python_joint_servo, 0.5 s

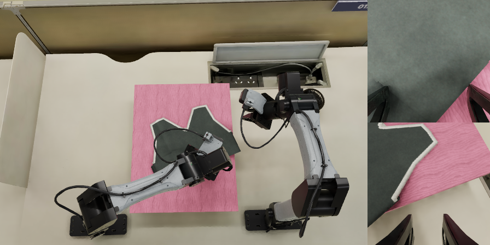R joints 0 94 82 -64 -35 -65, 341 -213 189, 20 57 -80, 94 -35 -1, 31. L joints -68 106 88 -52 -17 -35, 205 -64 133, 39 -19 -90, -50 -87 -3, 81. Camera 9 8 1126, 31 -1 -95, -3 -100 0
right.servo_j([0.004, 1.638, 1.430, -1.115, -0.610, -1.132])
right.gripper.move(0.031)
left.servo_j([-1.185, 1.859, 1.530, -0.903, -0.288, -0.606])
left.gripper.move(0.081)

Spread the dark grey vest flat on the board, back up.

right.servo_j([0.212, 1.934, 1.716, -1.087, -0.666, -1.406])
right.gripper.move(0.030)
left.servo_j([-1.152, 1.786, 1.611, -1.014, -0.276, -0.520])
left.gripper.move(0.040)
